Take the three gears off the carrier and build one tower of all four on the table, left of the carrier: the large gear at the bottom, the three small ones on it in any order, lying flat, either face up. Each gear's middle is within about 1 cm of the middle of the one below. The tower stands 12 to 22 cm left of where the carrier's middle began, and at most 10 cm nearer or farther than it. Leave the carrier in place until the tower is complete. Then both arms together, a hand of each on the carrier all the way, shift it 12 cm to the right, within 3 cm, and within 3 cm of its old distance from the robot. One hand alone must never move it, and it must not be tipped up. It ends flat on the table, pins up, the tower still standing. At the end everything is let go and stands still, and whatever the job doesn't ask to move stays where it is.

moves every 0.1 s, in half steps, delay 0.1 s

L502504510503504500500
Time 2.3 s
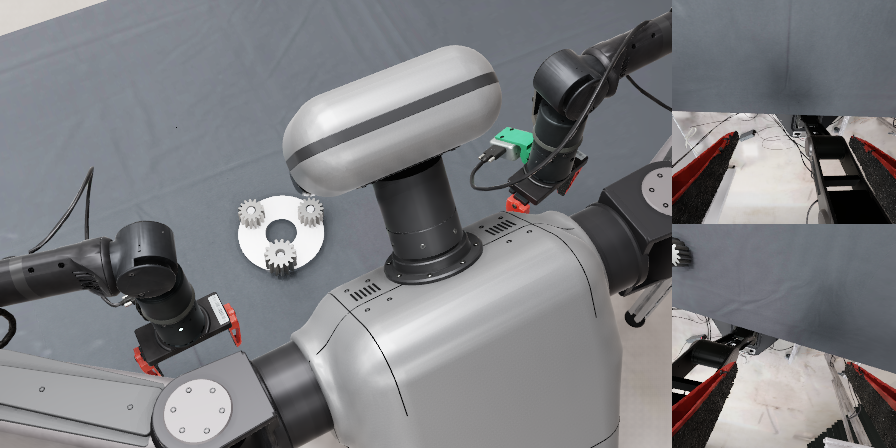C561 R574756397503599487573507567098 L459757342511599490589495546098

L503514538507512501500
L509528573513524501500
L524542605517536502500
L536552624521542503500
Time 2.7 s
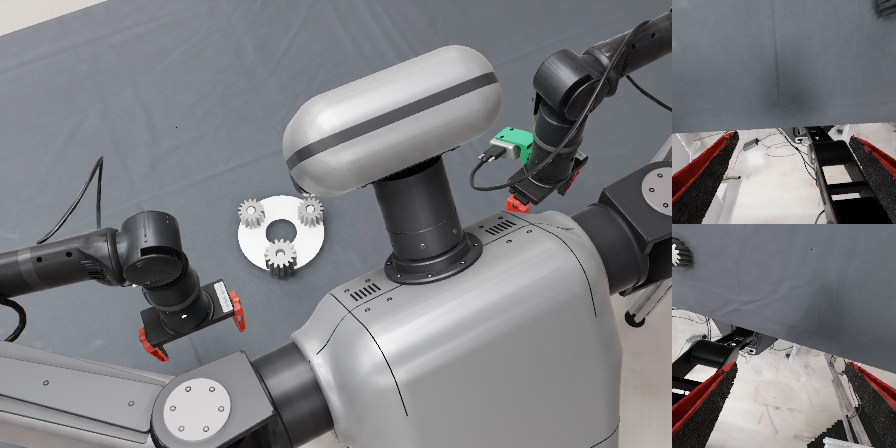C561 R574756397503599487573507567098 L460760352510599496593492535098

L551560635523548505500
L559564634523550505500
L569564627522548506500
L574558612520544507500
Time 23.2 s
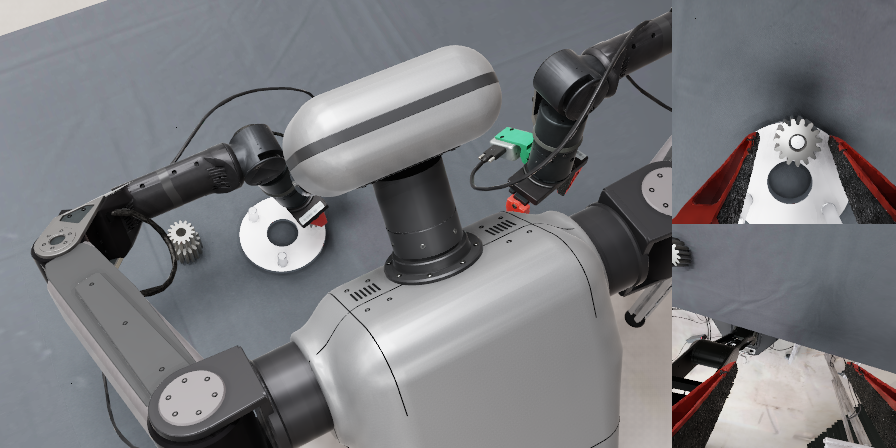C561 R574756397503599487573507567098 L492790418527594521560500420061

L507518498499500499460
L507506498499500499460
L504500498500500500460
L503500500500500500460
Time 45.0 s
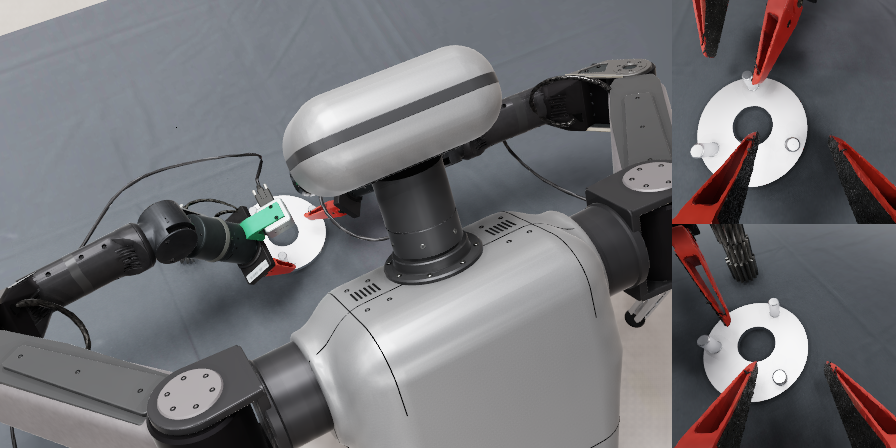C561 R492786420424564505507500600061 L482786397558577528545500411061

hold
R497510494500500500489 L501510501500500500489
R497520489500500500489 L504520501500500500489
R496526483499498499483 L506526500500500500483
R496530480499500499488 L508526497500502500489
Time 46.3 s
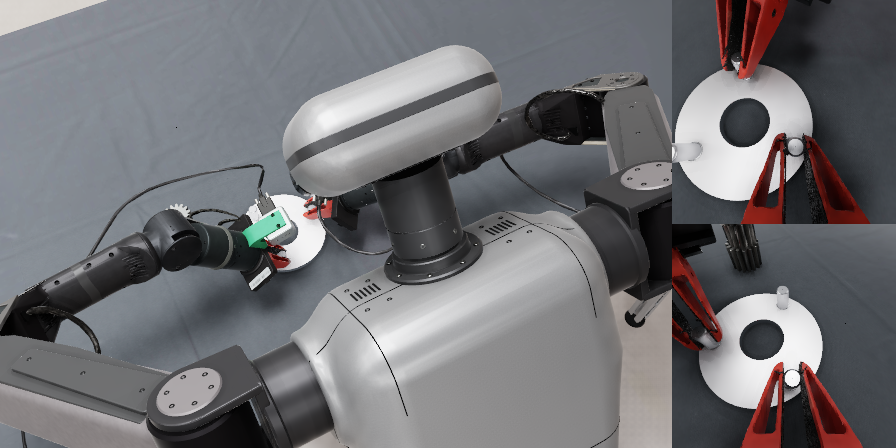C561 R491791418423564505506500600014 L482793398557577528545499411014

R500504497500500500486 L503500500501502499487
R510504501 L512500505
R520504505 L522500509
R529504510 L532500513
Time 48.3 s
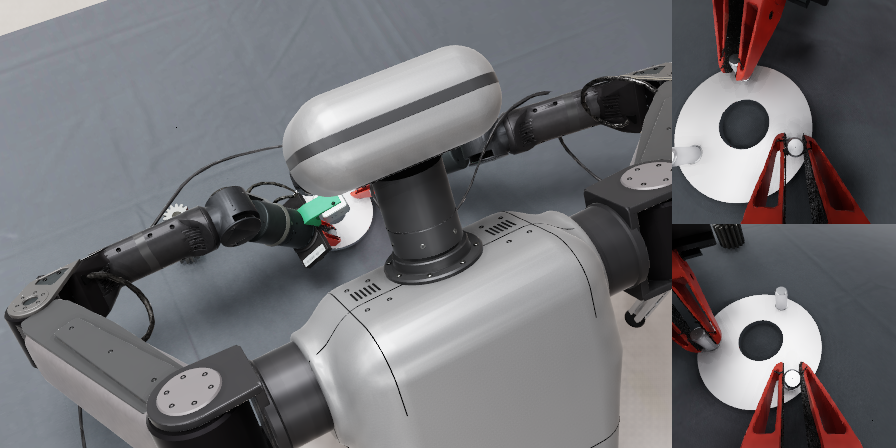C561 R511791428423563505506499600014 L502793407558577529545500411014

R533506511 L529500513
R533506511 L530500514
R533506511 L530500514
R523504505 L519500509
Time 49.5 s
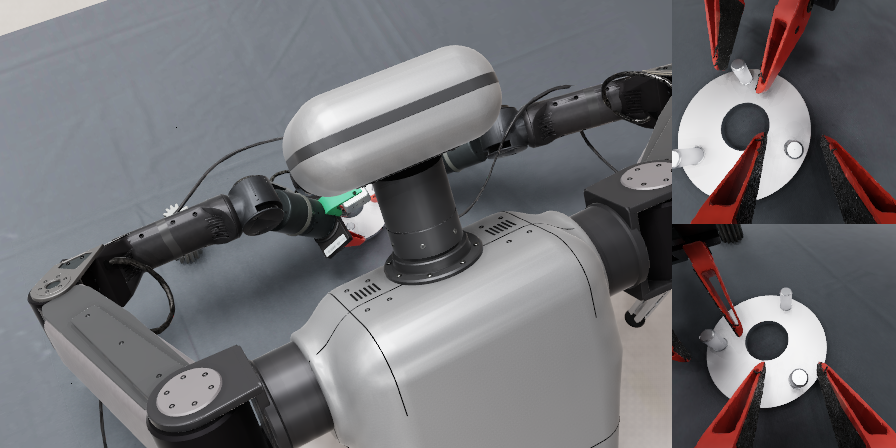C561 R517790429423564504506501600048 L510790411558577529545499411049

R511432524 L489434485
R516438533 L481444480
R519448539 L476456476
R516470528 L481478483
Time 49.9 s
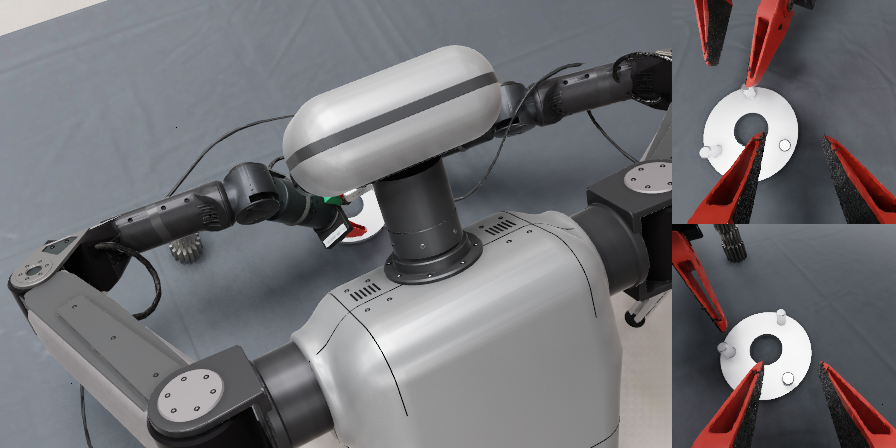C561 R519779432423564504505501600049 L509779408559576529545499411050

R508484515 L487492494
R502494504 L493498499
R501496501 L494500500
R501496501 L494500500
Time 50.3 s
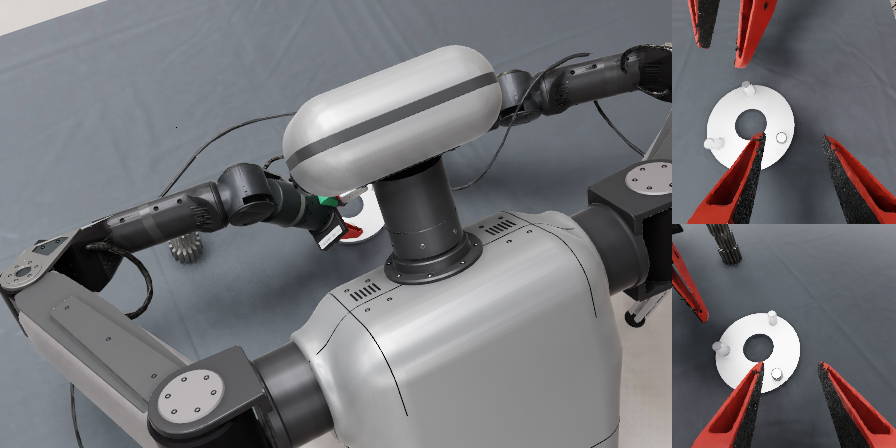C561 R520777435423564505506500600049 L508777406558576529545499411050

R501496501 L494500500
R501496501 L496500499
hold
hold
hold
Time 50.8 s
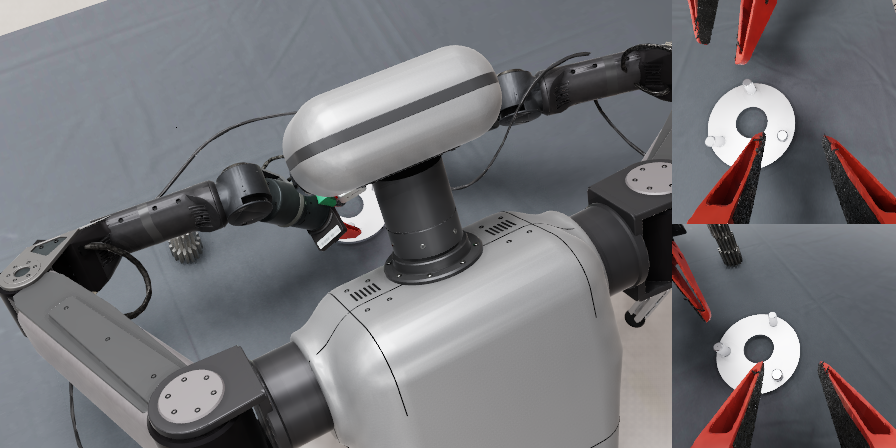C561 R520776435423564505506500600049 L507777406558576529545499411050

hold
hold
hold
hold
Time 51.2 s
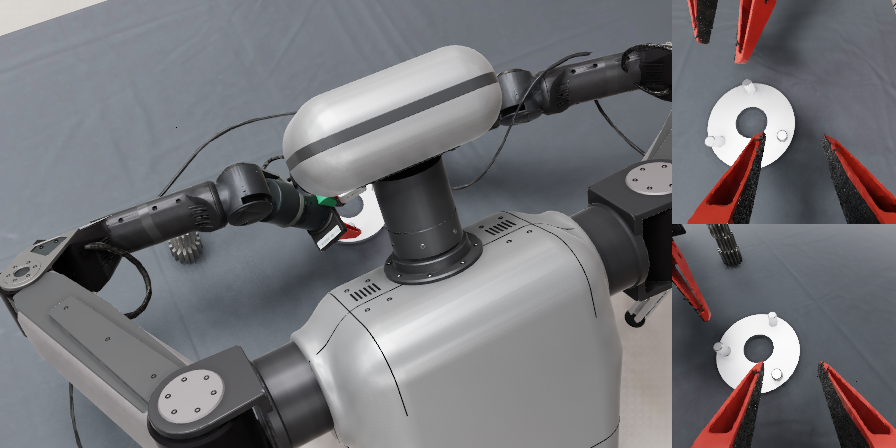C561 R520776435423564505506500600049 L507777406558576529545499411050

hold
hold
hold
hold
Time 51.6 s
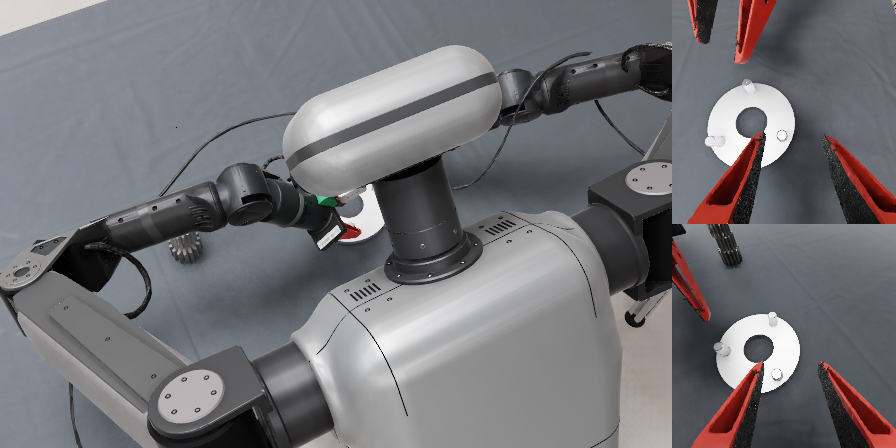C561 R520776435423564505506500600049 L507777406558576529545499411050

hold
hold
hold
hold
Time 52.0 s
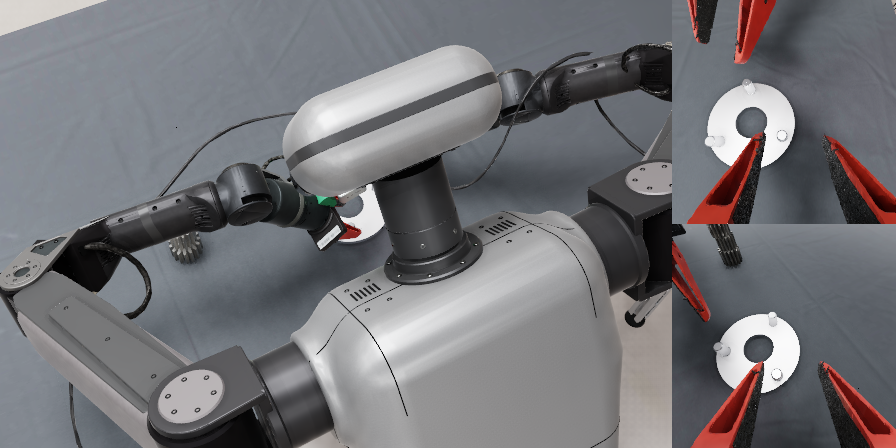C561 R520776435423564505506500600049 L507777406558576529545499411050

done
